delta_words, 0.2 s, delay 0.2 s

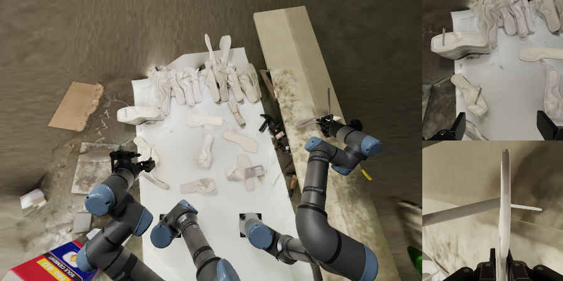R 600 957 311, -16 78 61, 21 63 -75, 14. L -305 788 83, 0 88 47, 100 0 1, 88. Camera 1215, 0 98 21, 100 0 0

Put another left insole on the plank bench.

R left 1 up 12 near 2 open 69
